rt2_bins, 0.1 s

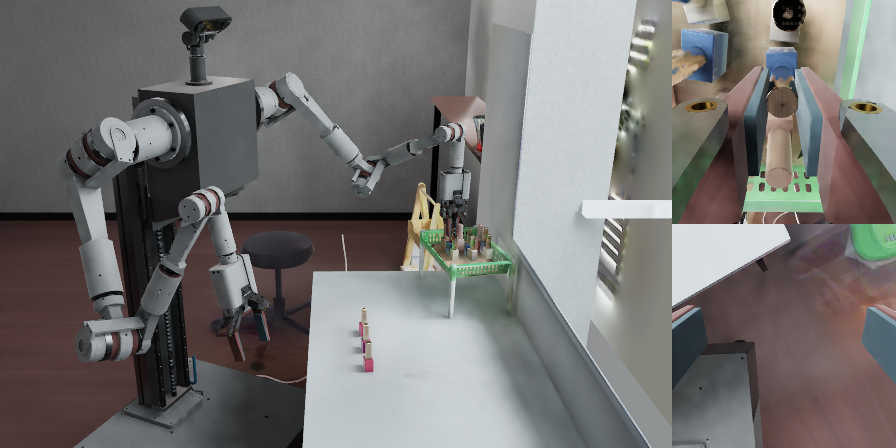R 448 -418 246, 24 -1 -97, -4 -100 0, 78. L 594 508 207, 0 0 -100, -80 -60 0, 13. Base. Camera 1093 -1411 943, -40 85 -34, 91 42 0

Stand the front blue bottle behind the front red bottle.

0 128 128 128 128 128 128 0 127 128 142 128 129 128 236 128 128 128
